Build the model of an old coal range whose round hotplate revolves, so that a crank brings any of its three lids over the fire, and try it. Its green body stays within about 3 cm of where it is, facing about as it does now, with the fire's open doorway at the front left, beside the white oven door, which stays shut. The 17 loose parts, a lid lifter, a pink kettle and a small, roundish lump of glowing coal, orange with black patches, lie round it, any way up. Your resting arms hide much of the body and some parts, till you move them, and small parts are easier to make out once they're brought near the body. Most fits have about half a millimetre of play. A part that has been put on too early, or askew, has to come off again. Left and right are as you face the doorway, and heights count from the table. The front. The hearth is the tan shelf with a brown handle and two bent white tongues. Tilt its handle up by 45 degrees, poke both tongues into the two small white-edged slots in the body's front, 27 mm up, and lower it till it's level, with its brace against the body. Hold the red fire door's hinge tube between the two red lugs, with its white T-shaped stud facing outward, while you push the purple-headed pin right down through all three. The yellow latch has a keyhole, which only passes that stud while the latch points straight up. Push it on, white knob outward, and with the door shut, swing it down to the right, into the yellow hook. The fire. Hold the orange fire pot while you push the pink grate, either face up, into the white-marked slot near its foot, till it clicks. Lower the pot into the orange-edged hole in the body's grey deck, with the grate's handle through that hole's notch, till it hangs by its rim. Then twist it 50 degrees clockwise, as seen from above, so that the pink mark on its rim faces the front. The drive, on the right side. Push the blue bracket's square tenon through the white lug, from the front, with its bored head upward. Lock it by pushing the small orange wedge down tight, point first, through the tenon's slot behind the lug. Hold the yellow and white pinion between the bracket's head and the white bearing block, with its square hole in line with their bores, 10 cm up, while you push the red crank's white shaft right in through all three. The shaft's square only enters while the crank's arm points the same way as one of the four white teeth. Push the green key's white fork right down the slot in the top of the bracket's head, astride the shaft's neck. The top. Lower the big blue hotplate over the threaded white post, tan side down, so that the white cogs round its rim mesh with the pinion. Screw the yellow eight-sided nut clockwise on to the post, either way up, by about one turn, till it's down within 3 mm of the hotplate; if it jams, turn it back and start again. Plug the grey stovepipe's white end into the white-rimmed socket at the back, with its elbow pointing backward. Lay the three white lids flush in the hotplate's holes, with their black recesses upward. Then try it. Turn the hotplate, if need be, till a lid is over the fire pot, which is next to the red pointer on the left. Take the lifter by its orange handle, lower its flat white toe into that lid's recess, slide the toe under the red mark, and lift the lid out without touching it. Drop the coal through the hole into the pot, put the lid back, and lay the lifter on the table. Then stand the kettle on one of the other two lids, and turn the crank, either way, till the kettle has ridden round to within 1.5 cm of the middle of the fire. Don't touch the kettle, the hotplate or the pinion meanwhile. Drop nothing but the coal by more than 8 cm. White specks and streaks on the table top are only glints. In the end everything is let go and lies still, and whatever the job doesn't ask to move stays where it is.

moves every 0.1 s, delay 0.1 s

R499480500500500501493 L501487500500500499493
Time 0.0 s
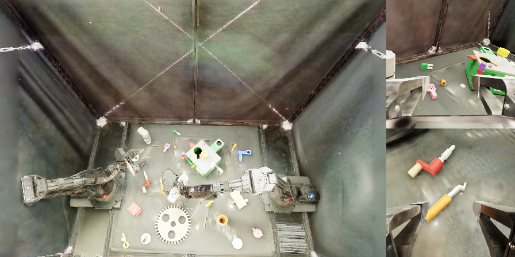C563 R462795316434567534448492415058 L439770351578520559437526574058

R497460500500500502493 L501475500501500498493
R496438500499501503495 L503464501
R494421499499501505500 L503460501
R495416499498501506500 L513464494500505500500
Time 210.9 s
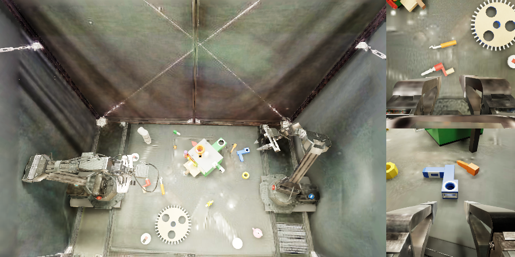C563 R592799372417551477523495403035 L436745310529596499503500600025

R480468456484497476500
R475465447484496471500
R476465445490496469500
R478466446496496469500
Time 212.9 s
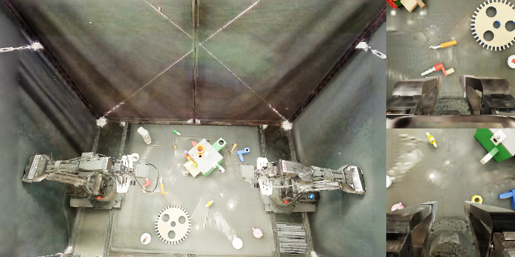C563 R564745307470595501497499400035 L436745310529596499503500600025

R492500500
R492501500
R492502500
R492502500
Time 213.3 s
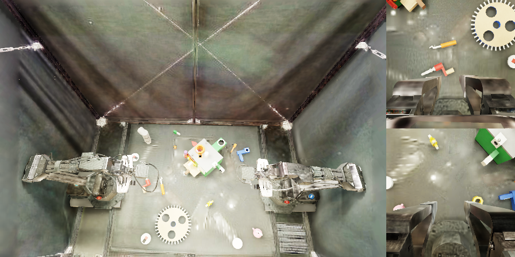C563 R563744306470595501496500400035 L436745310529596499503500600025

R494501500
R496500500
R498500500
hold
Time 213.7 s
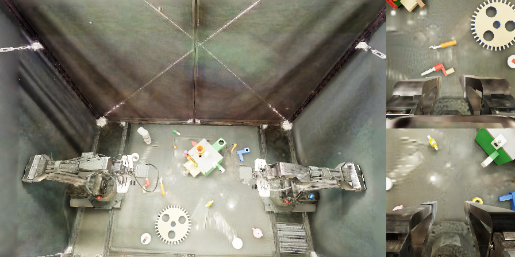C563 R562744306471596502496501400035 L436745310529596499503500600025

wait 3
R502514512498509496500
R503528524497518491500
R507542540495529487500
R509549547493534485500
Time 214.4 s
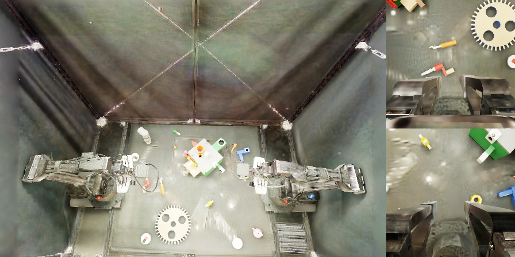C563 R561749311476597503484499401035 L436745310529596499503500600025

R511551550491536484500
R511551549489536483500
R510550549488536484500
R508548550488535486500
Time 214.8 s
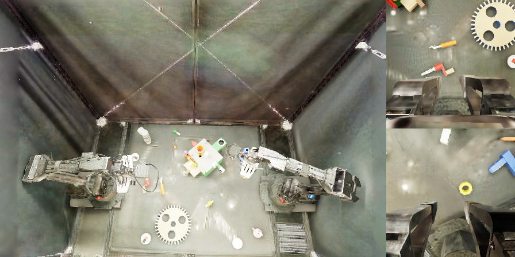C563 R563766329495600499444497417035 L436745310529596499503500600025

R509547550488533487500
R508546550489531489500
R508545550490530491500
R508545550491529492500
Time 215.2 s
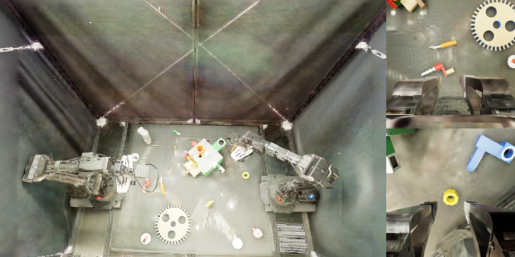C563 R566783347508598484416498446035 L436745310529596499503500600025

R508539543493525494500
R507532537494521496500
R505516522497512499500
R503504509499506500500
